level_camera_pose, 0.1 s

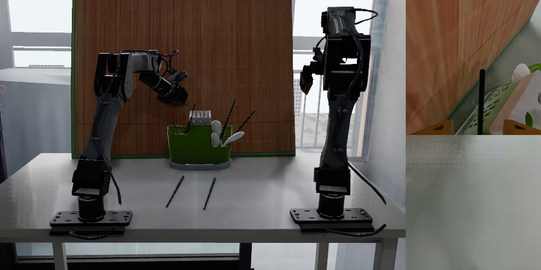R 371 187 1228, -3 90 44, 100 2 2, 93. L -71 265 1460, 72 61 33, 60 -30 -74, 27. Camera 483, 0 26 97, 100 0 0
R593547557497590544600502502093 L482566615572561533560470426027

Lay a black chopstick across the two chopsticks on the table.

L483565615574559532557468424028
